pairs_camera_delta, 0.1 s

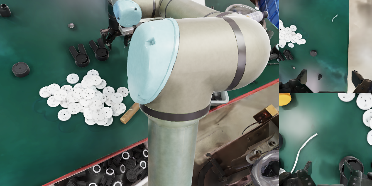R -91 -198 932, -11 53 84, -89 32 -32, 66. L -427 -23 335, -26 -1 97, -95 20 -25, 87. Camera 781, 14 -49 -86

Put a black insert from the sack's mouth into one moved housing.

R: position x=+77 y=-7 z=+14 rotation rx=+6.5 ry=-0.6 rz=+4.2 grip=+1
